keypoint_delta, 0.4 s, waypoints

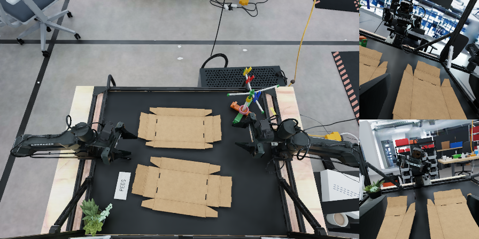R 229 817 312, -100 -8 1, -1 16 99, 80. L -196 836 273, 99 1 -16, -14 -39 -91, 80. Camera 1025, 0 91 42, 100 0 0

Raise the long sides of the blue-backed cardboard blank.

R495503485500513499501513499 L505501491499514497498508499
